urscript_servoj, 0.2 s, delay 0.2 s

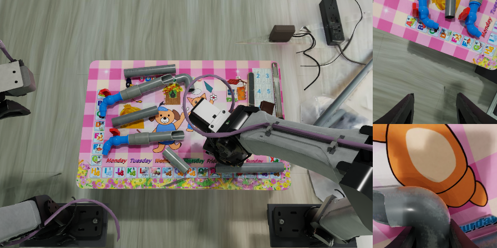R joints 51 103 53 -41 0 78, 173 -92 13, -1 -1 -100, -45 -89 1, 26. L joints 22 84 76 -83 20 92, 244 350 202, 11 -32 -94, -94 -35 1, 40. Camera 55 7 715, 27 0 -96, 0 -100 0
servoj([0.8960, 1.7947, 0.9185, -0.7079, -0.0068, 1.3604]) # right
rq_move(181) # right
servoj([0.3900, 1.4704, 1.3231, -1.4435, 0.3469, 1.6135]) # left
rq_move(142) # left

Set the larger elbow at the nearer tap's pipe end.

servoj([0.8955, 1.7477, 0.9703, -0.8093, -0.0068, 1.3599]) # right
rq_move(191) # right
rq_move(140) # left
